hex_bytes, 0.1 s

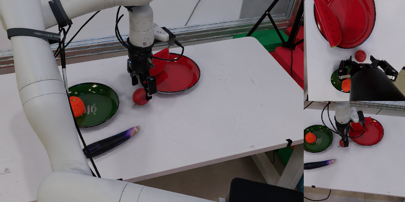R -34 761 846, 0 100 0, 53 0 -85, 88. Camera 813, 0 69 73, 100 0 0

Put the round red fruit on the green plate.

8087F98388038067FF035
